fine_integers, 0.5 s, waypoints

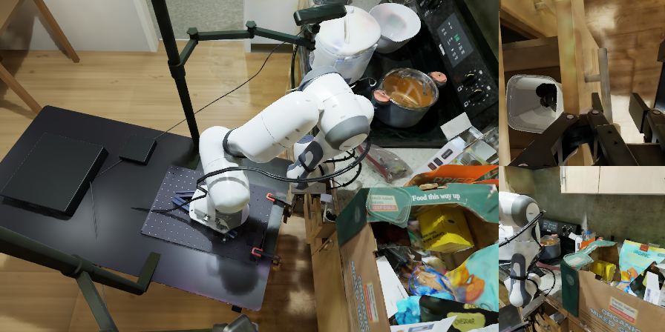R 297 189 298, 25 -30 -92, -97 -14 -21, 32. Camera 161 -354 1513, -12 47 -88, 97 24 0
29741,18856,29794,22493,-20157,6087,3242

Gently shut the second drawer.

25885,17159,25959,21856,-18779,3819,3245
